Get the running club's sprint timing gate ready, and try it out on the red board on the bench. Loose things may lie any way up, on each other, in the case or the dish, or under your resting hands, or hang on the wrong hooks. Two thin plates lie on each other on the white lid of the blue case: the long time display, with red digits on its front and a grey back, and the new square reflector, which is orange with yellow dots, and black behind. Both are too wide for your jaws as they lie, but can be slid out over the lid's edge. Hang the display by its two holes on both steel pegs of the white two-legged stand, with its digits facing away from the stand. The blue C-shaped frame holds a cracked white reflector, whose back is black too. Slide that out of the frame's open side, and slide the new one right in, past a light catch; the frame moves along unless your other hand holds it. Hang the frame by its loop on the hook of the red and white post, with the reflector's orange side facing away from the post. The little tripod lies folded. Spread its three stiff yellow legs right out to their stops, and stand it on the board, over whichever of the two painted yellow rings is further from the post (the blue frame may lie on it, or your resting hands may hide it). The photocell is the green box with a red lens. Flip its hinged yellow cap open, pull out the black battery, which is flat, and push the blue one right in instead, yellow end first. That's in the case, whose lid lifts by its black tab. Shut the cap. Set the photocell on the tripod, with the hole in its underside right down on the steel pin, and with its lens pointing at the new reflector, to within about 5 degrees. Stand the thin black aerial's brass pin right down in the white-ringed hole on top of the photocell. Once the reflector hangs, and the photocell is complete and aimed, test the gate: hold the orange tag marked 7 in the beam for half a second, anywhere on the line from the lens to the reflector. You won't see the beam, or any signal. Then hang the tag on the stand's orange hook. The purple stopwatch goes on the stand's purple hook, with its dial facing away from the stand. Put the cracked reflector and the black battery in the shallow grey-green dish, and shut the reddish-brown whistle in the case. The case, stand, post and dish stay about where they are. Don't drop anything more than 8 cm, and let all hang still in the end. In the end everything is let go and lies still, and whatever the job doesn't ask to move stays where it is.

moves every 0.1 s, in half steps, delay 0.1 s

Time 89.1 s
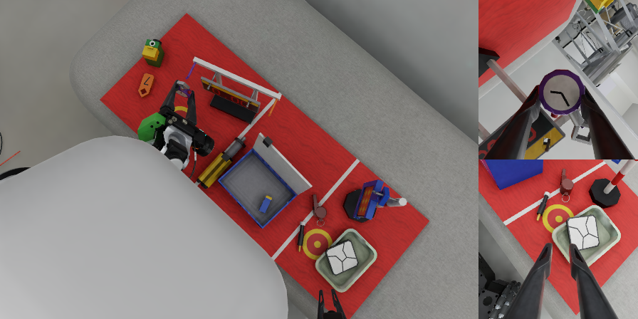C581 R540671218503563578598482511018e531613156 L472673313508538592433433533036e429655257

L504498504499498501490
L506496509
L506498511
L504502513e521504490
L507502516e526504489
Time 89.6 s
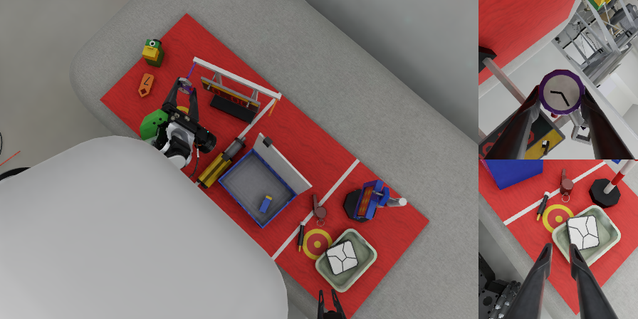C581 R540671218503563578598482511018e531613156 L473672315507538592433433533036e431656258

L508504517
L508502520
L508504520
L506506514e520502497
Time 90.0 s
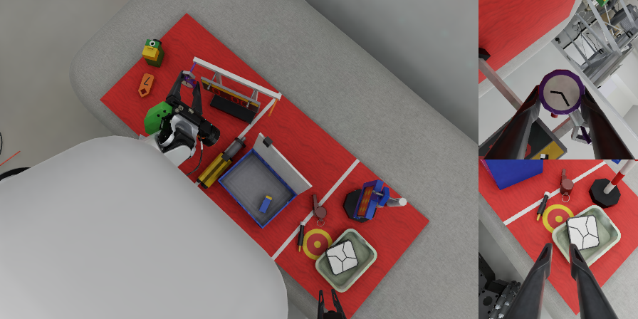C581 R540671218503563578598482511018e531613156 L475673319507538592433433533036e435656257

L503504509e517502492
L503504500
hold
hold
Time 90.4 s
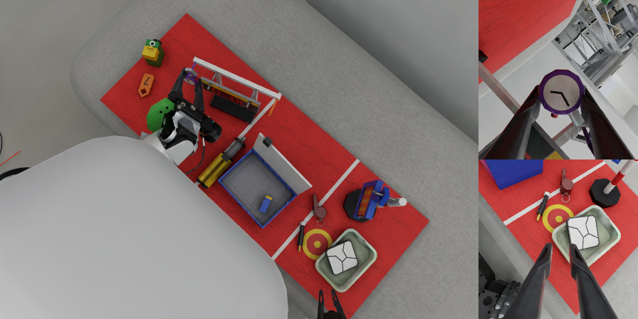C581 R540671218503563578598482511018e531613156 L476674320507538592433433533036e437656257

hold
L500502500500498500514
L500502500500498500507
L500500500500500500505
hold
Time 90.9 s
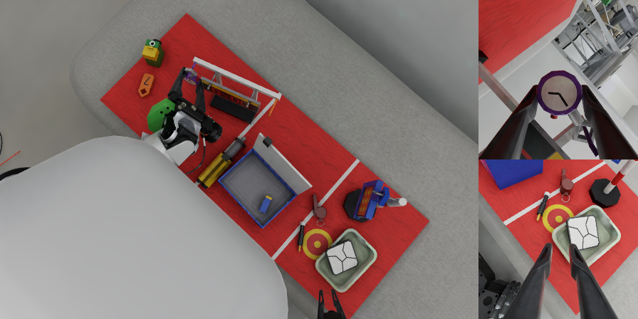C581 R540671218503563578598482511018e531613156 L476674320506538592433433532041e437656257

hold
hold
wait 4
R492504500507494493500 L499494484
R483506500516488487500 L497488469
